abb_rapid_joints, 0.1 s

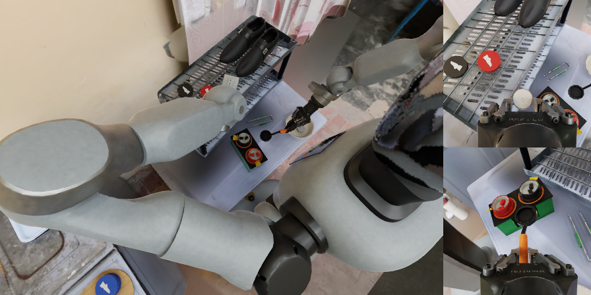R joints 22 13 -116 104 58 -1 -31, 240 -245 147, 4 66 -75, 83 -44 -35, 17. L joints 123 59 -78 -125 -132 26 -30, 391 5 370, 33 -30 -90, -79 -61 -8, 38. Camera 88 256 1091, 27 -21 -94, -62 -79 0
T_ROB_R: MoveAbsJ [21.7,12.8,-115.7,103.8,58.5,-0.8,-30.9], vmax, fine, tool0;
T_ROB_R: g_MoveTo 17.1;
T_ROB_L: MoveAbsJ [122.8,59.0,-77.8,-125.2,-132.1,26.5,-30.2], vmax, fine, tool0;
T_ROB_L: g_MoveTo 37.8;

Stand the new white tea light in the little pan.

T_ROB_R: g_MoveTo 0.0;
T_ROB_L: MoveAbsJ [133.0,64.8,-77.7,-120.2,-123.1,25.5,-27.4], vmax, fine, tool0;
T_ROB_L: g_MoveTo 26.8;
